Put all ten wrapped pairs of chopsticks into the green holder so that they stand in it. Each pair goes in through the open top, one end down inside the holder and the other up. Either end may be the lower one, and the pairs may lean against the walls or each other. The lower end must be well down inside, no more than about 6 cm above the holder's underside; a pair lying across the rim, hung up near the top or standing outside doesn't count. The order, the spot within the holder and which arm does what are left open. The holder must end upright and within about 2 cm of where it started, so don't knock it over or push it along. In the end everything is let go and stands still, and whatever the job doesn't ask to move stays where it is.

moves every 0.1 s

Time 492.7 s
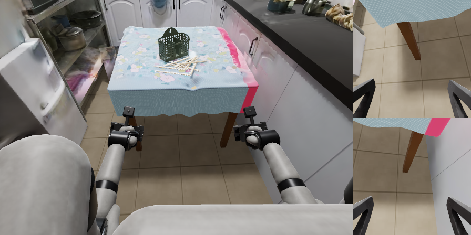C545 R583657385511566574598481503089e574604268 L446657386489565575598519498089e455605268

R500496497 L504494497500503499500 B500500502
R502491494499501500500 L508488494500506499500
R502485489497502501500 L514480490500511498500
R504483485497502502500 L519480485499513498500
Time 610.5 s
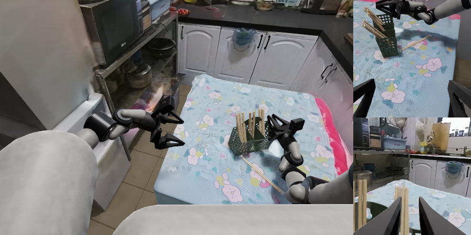C546 R600627385473479594596496527022e573591280 L504607342589545500500500400089e420577260

R502500490499500500508
R505503479498501499500
R503512473490499497500
R503510470485498494500
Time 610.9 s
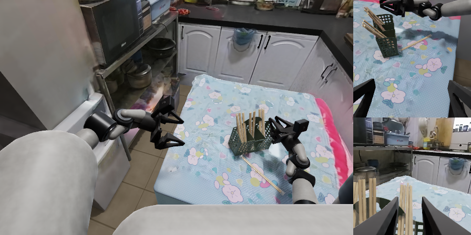C546 R600627378471486595596496529028e570600264 L504607342589545500500500400089e420577260

R498515471482497492500
R497520473482497492500
R492521478482496492500
R491520481483496492500
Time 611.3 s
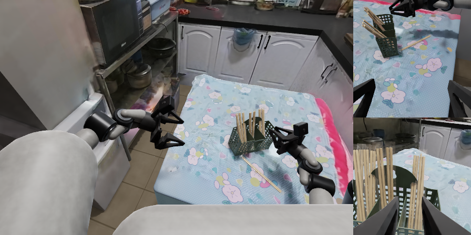C546 R598634369466514593593494535028e572604248 L504607342589545500500500400089e420577260

R489519483483496491500
R487522484482496492500
R487521485483496492500
R488520485483496492500
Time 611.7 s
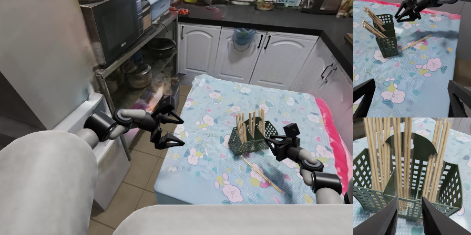C546 R594642363463541584590494542028e575603241 L504607342589545500500500400089e420577260

R487520485483496492500
R487520485483496492500
R487521486483495492500
R488521486483495492500
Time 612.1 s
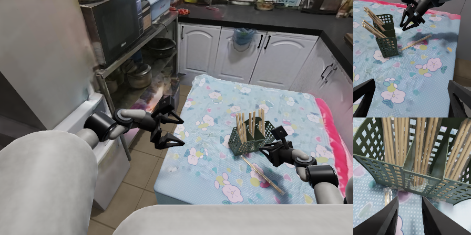C546 R589652356465564568587496548028e580601239 L504607342589545500500500400089e420577260

R489520487483495492500
R489517489484495492500
R491514493485495492500
R494513494487495493500e517489515
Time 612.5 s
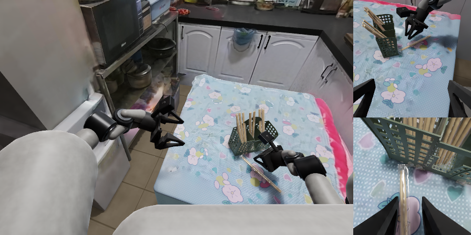C546 R584660351469581549584500555028e585599242 L504607342589545500500500400089e420577260

R497509496491496494500
R501510496494498496500
R500511496496499498500
R499510496497500499500
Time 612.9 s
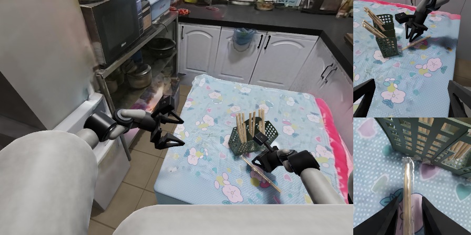C546 R584664349471586541582501557028e588597245 L504607342589545500500500400089e420577260

R499508497
R499507498498499499500
R498507498
R498506499499499499500
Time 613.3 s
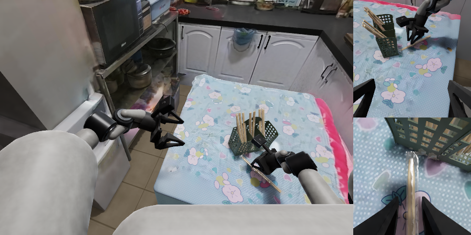C546 R583667348471588539582502557028e588597246 L504607342589545500500500400089e420577260

R499505499
R498502500
hold
hold
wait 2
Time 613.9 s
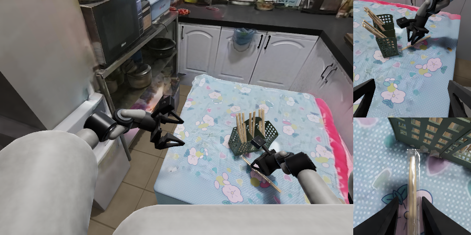C546 R583668347471588538582502558028e588597246 L504607342589545500500500400089e420577260

hold
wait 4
R501505500500501499500
R502508501
R502508500
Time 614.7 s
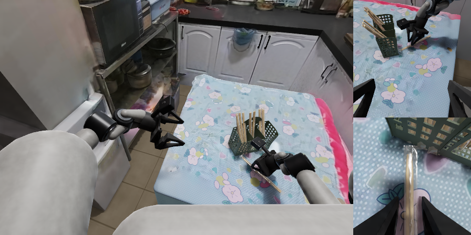C546 R584670347473589538582500557028e587597246 L504607342589545500500500400089e420577260

R500504501
R499503501
R499505501
R499507500
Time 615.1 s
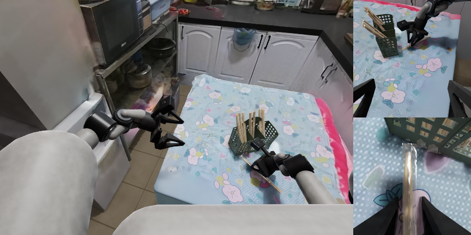C546 R584672347473589538582500557028e587597247 L504607342589545500500500400089e420577260

R499505500
R499502501
R499501501500500500495
R499500501500500500495
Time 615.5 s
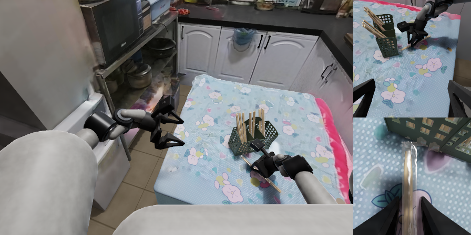C546 R584673347473589538582500557025e587597247 L504607342589545500500500400089e420577260

R499500500500500500490
R499500500500500500490
R499500500500500500490
R499500500500500500493
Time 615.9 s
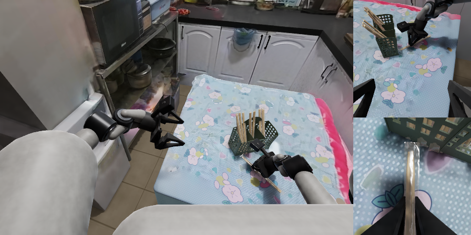C546 R584673347473589538582500557011e587597247 L504607342589545500500500400089e420577260

R499500500500501500495
R499500500500500500495
R499500500500500501495
R499500500500500501495
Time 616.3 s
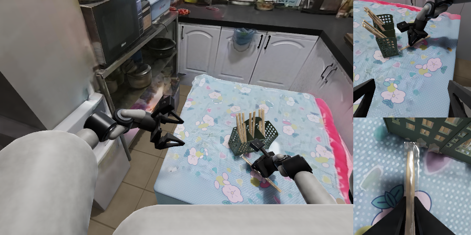C546 R584673348474589538582500557010e586597248 L504607342589545500500500400089e420577260

R500500500500500500505
hold
hold
hold
R500492500
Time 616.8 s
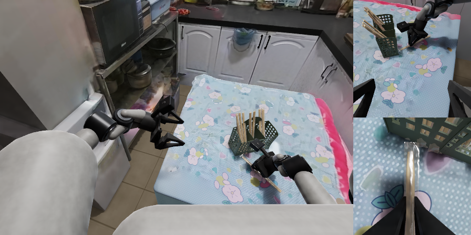C546 R584673348474589538582500557010e587597247 L504607342589545500500500400089e420577260

R500484500
R500474505503500501500
R504470507504501502500
R503471510507502504500
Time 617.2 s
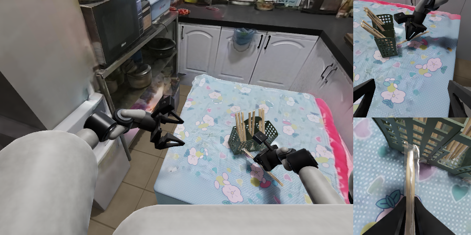C546 R585662351473586543583498556010e587597246 L504607342589545500500500400089e420577260

R502470515510502505500
R502471516512503506500
R500470518512503507500
R501471518512503507500
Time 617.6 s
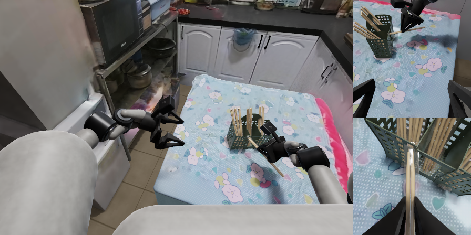C546 R587651358469576557585496552010e586598245 L504607342589545500500500400089e420577260

R503470519513503506500
R503469519514503506500
R503470518514503506500
R504469518514503506500
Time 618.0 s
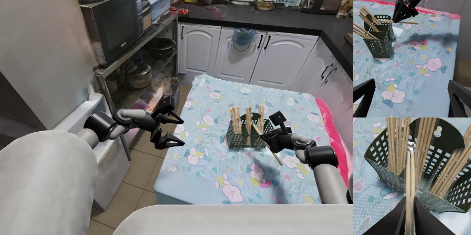C546 R588640365466563569587494549010e582600245 L504607342589545500500500400089e420577260

R505469518514503507500
R507469518515504507500
R508469518515504507500
R509468518515504507500
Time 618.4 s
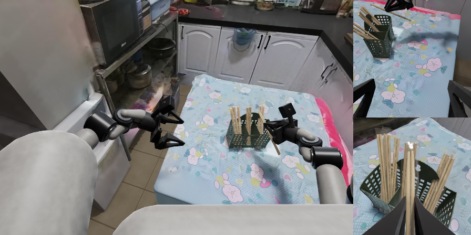C546 R590626373464542583590492543010e577602247 L504607342589545500500500400089e420577260

R510467518516505508500
R511468518517505508500
R510469518517504508500
R512471518517505508500
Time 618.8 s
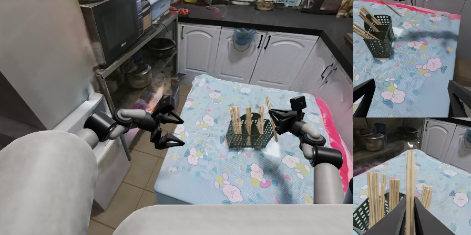C546 R594614380465518592593493536010e573603253 L504607342589545500500500400089e420577260

R512471518518505509500
R512479518518505509500
R512485517518505508500
R510502514515504507500
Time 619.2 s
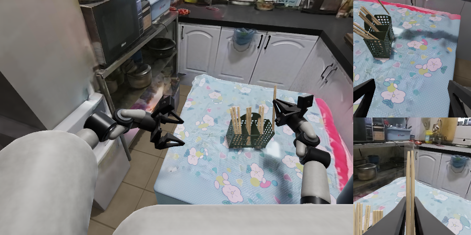C546 R598608386471491595596495529010e569602261 L504607342589545500500500400089e420577260

R509515511512503506500
R506527503506502504500
R505528498
R505525495
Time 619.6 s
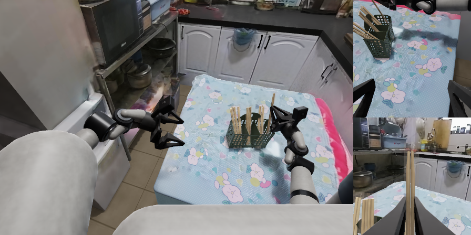C546 R599620387474483595596497526010e569598270 L504607342589545500500500400089e420577260

R506522494
R506516495
R505512497
R506508497
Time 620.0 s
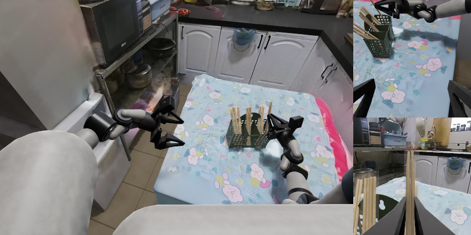C546 R599628385474483595596498526010e571595275 L504607342589545500500500400089e420577260

R506505498
R506504498
R505503499
R505502499
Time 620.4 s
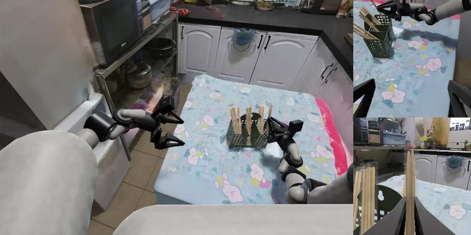C546 R600631384474483595597498526010e573591281 L504607342589545500500500400089e420577260

R504502500
R504505498
R504505498
R503502499500500499514e503503499
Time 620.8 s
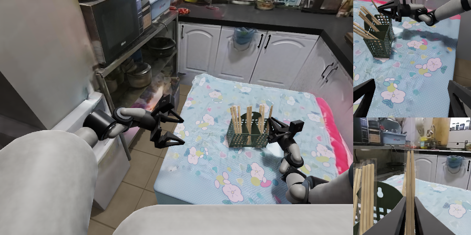C546 R601631383474482595597498526010e574589282 L504606342589545500500500400089e419577261

R503500500500500499513
R502499499500500500508
R502504497e503496503
R501507496e504492508
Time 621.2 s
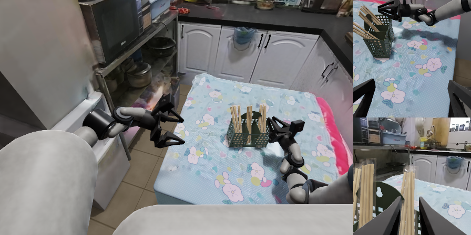C546 R601630383474482595597498526021e574590280 L504605342589545500500500400089e419576261

hold
R502493503
R501497500
hold
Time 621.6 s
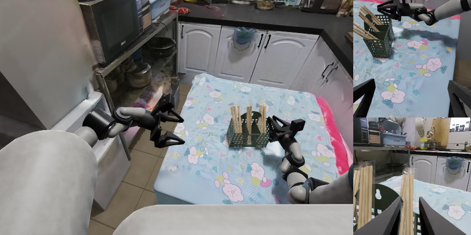C546 R601630384474482595597498526021e574590281 L504605342589545500500500400089e419576261

hold
hold
hold
R503498491
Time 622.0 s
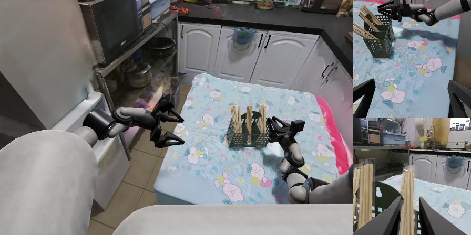C546 R601629384474482595596498526021e573591279 L504605342589545500500500400089e419576261

R505497481
R506502470
R506509465
R508501466
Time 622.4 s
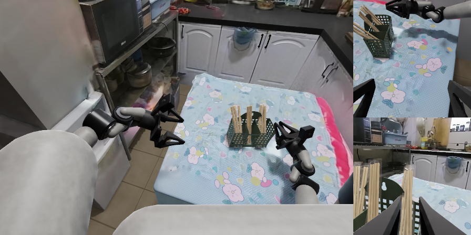C546 R605629373474483595596497526021e570600264 L504605342589545500500500400089e419576261

R508492470
R505494481
R503496484
R503493484
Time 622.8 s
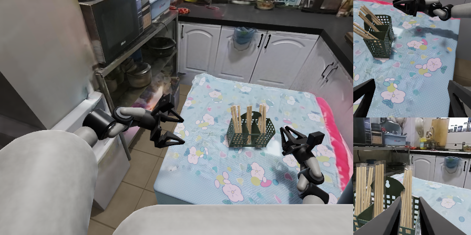C546 R607626365474482595597497526021e568604254 L504605342589545500500500400089e419576261

R505491483
R502495487
R502496490
R502494492
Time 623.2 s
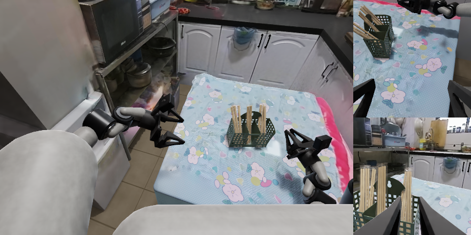C546 R608625361475482595597498525021e567605249 L504605342589545500500500400089e419576261

R502494492
R502495492
R503495492
R502495493
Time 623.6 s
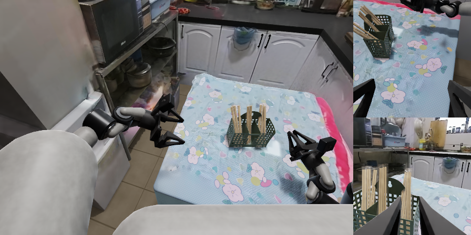C546 R609623358475482595597498525021e567605247 L504605342589545500500500400089e419576261

R501496496
R500497498
R500497499
R501497499
R501497499
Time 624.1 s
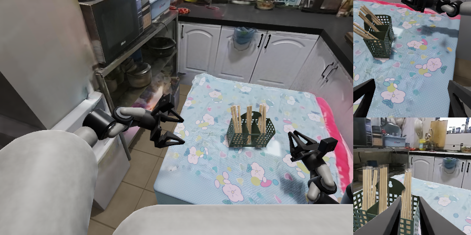C546 R609623357475482595597498525021e567605246 L504605342589545500500500400089e419576261

R501497499
R500498499
hold
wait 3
R493502501497497496507
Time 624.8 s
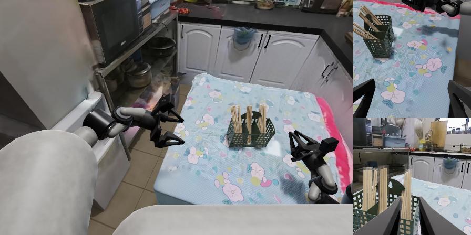C546 R609623357474482595597498526022e567605245 L504605342589545500500500400089e419576261

R487504501494495492507
R485506501491493487500
R485508501489491486500
R488508501488491485500
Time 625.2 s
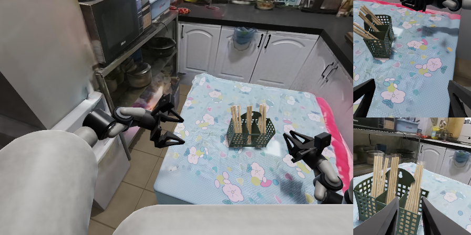C546 R604624357463499593592486537027e571605241 L504605342589545500500500400089e419576261

R487506501488491485500
R486506502489492485500
R487507502489492485500
R487508502488491485500
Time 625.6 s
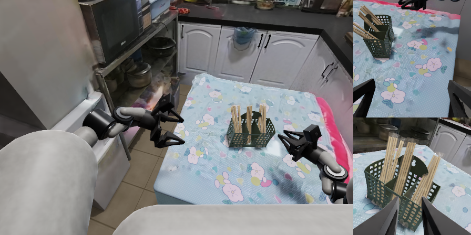C546 R600626358455519587584476549027e576603239 L504605342589545500500500400089e419576261

R488506503488491485500
R488505504489491485500
R489505505489491485500
R490504507489491485500
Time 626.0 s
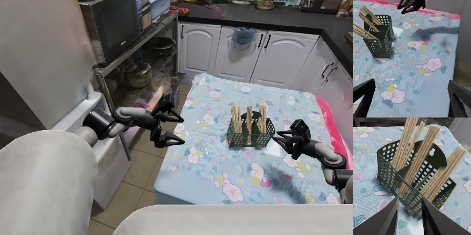C546 R595630358451545574570470564027e583599238 L504605342589545500500500400089e419576261

R490500509489491485500
R491498510490490485500
R492499510490490485500
R494499510490491484500
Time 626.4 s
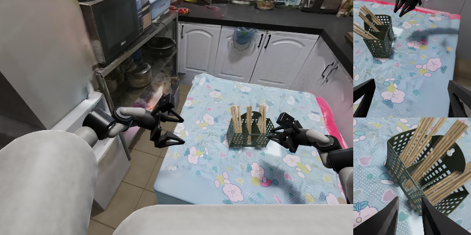C546 R591632361453566559555469578027e591595244 L504605342589545500500500400089e419576261

R494498511490491484500
R494497512490491484500
R495497512490491484500
R496497512490491485500
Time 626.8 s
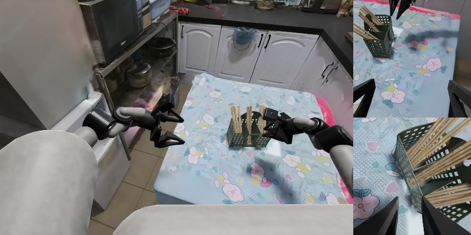C546 R587633364461582541537473589027e598588252 L504605342589545500500500400089e419576261

R498497512490492485500
R500499512490492484500
R500499512490492484500e509474532
R501499513490492484500
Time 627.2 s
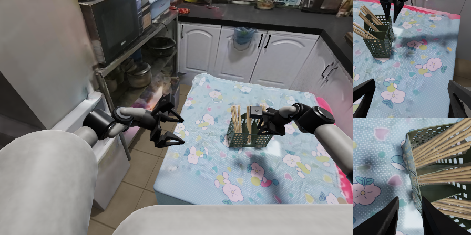C546 R583635367475594522520483596027e602580265 L504605342589545500500500400089e419576261

R503498513491492484500
R502499514491492485500
R499502513491492485500
R497503511494494490500
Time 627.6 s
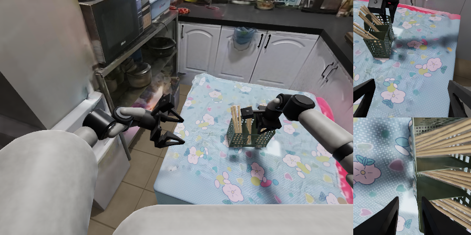C546 R584637370493600506507494600027e600573276 L504605342589545500500500400089e419576261

R497502510498496496500e495487517
R501504507499498497500e498487512
R501504506499498497500
R502503507500499497500
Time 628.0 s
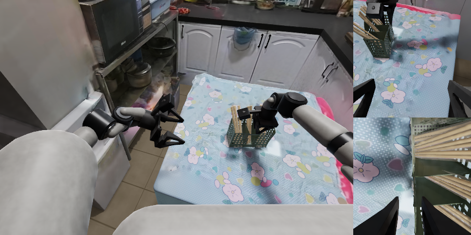C546 R585639371497600502505498600027e598570281 L504605342589545500500500400089e419576261

R500504507500498497500
R497504506500498498500
R499500505
R500498504e501492504
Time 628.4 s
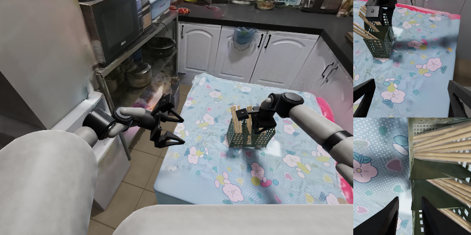C546 R584641372499600502503498600027e597570282 L504605342589545500500500400089e419576261

R500498504e501493504
R501498503
R504498503
hold
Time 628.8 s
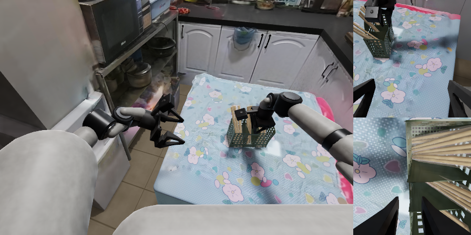C546 R584641372499600502503498600027e597569283 L504605342589545500500500400089e419576261

hold
R500498501
hold
hold
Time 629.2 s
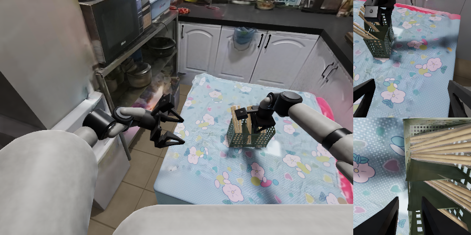C546 R584641373499600503503498600027e597569283 L504605342589545500500500400089e419576261

hold
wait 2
R500506500
R500512500501499500500
R500516499501499500500
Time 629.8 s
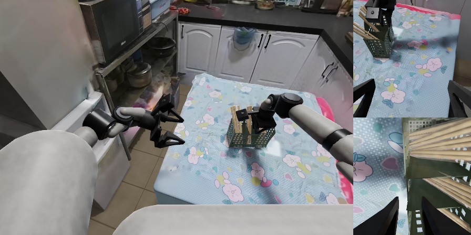C546 R585642373500600504503496600027e597569283 L504605342589545500500500400089e419576261

R497515499502498500500
R496513497
R498512496
R499511498
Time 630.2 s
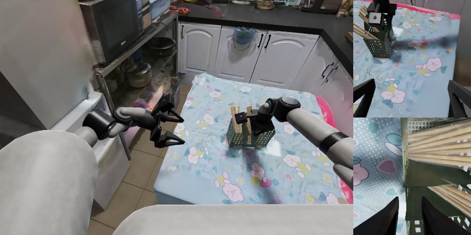C546 R585646374500600506501494600027e596571283 L504605342589545500500500400089e419576261

R498510499500499500500
R498510498
R498508498
R498508497
